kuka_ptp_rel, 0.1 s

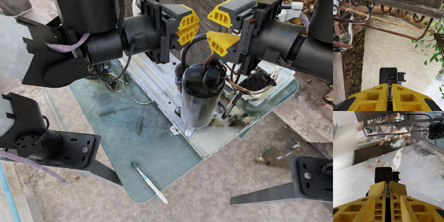R joints 52 63 18 33 -3 104, 205 -23 474, 55 81 -22, -33 -3 -94, 26. L joints -52 70 19 40 4 -105, 218 17 468, 55 -81 -20, 33 -1 94, 3. Camera -89 7 722, 44 12 -89, 13 -99 -7

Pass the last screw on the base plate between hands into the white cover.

R: PTP_REL {A1 -0.06, A2 0.10, A3 -0.03, A4 0.15, A5 -0.10, A6 -0.02}
R: GRIP(26.5)
L: GRIP(1.1)
